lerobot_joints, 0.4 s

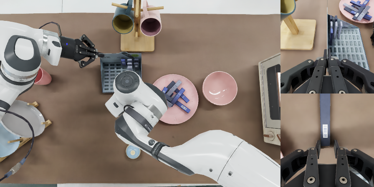R joints 14 36 31 -93 -13 120 -127, 486 43 13, -14 2 -99, 7 100 1, 32. L joints -1 29 -12 -91 -52 117 108, 683 157 131, 1 -77 -63, -100 -1 0, 3. Camera 439 -1 854, 12 0 -99, -1 -100 0
{"right_j1.pos": 13.9, "right_j2.pos": 36.1, "right_j3.pos": 30.9, "right_j4.pos": -92.8, "right_j5.pos": -12.9, "right_j6.pos": 119.7, "right_j7.pos": -126.7, "right_grip.pos": 36, "left_j1.pos": -1.2, "left_j2.pos": 29.4, "left_j3.pos": -12.1, "left_j4.pos": -91.1, "left_j5.pos": -52.0, "left_j6.pos": 116.6, "left_j7.pos": 107.9, "left_grip.pos": 4}

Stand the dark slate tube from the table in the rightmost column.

{"right_j1.pos": 13.8, "right_j2.pos": 35.7, "right_j3.pos": 30.7, "right_j4.pos": -93.4, "right_j5.pos": -12.8, "right_j6.pos": 119.7, "right_j7.pos": -126.9, "right_grip.pos": 35, "left_j1.pos": -1.2, "left_j2.pos": 29.9, "left_j3.pos": -11.8, "left_j4.pos": -90.7, "left_j5.pos": -51.1, "left_j6.pos": 116.1, "left_j7.pos": 107.6, "left_grip.pos": 0}
